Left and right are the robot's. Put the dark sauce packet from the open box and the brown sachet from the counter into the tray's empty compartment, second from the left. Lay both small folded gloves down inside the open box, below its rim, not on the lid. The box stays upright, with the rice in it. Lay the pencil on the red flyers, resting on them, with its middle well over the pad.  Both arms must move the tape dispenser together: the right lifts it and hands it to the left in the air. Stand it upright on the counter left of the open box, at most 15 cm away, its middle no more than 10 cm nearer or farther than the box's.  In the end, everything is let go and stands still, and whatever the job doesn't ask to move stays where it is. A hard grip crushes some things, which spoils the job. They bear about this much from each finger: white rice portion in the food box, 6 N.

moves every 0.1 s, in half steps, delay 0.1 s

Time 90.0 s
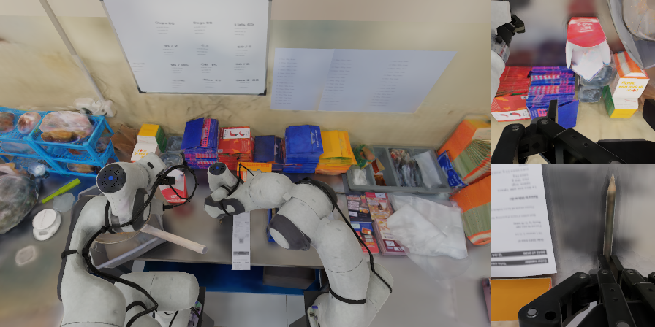C555 R472807394500600499400500508007e541672325 L421711376499586551400497502088e431671224

R498344506
R496320506
R496356504
R496360504
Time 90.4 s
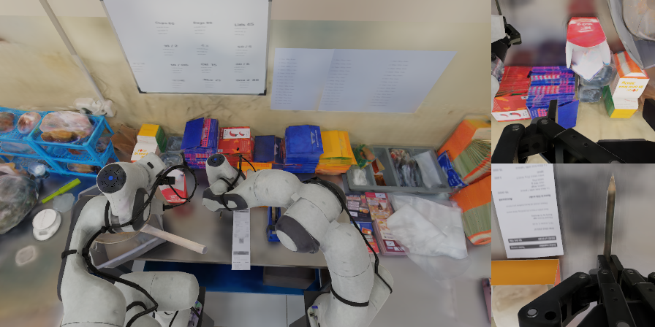C555 R472789394501600499400501508007e545666322 L421711376499586551400497502088e431671224

R496364502
R494358504
R492344504
R492360506
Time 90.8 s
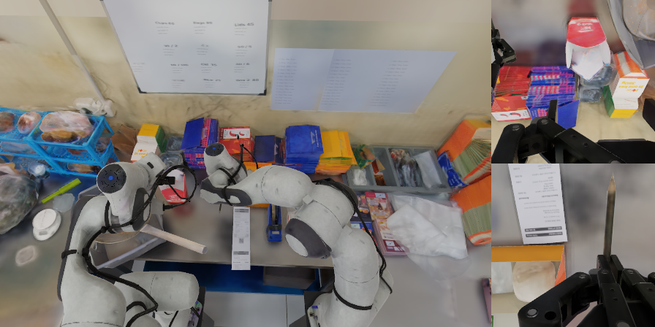C555 R473773394501600499400501508007e550660317 L421711376499586551400497502088e431671224

R492382504
R492420504
R492450504
R492468504
